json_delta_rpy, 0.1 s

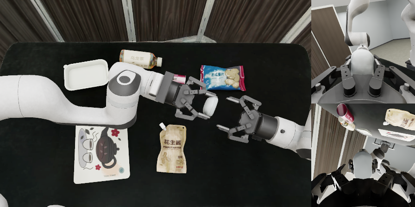R 398 -220 192, 32 95 -1, -90 30 -31, 85. L 405 -166 224, -33 -94 0, -90 32 -31, 56. Camera 157 -9 857, 37 2 -93, 5 -100 0

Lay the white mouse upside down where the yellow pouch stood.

{"right": {"position": {"x": 1.8, "y": 5.1, "z": 0.2}, "rotation": {"roll": 0.0, "pitch": -0.4, "yaw": -0.4}, "grip": 0.92}, "left": {"grip": 0.19}}
